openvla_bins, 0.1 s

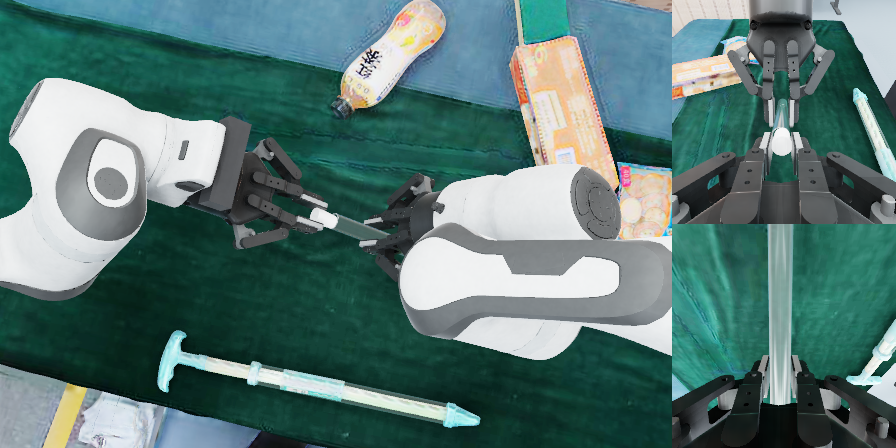R 49 13 1008, -55 9 83, -21 95 -24, 18. L -33 -13 969, 81 30 51, -20 95 -23, 17. Camera 1105, 0 -24 -97

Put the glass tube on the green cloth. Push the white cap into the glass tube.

126 128 127 128 128 128 1 129 128 128 128 128 128 0
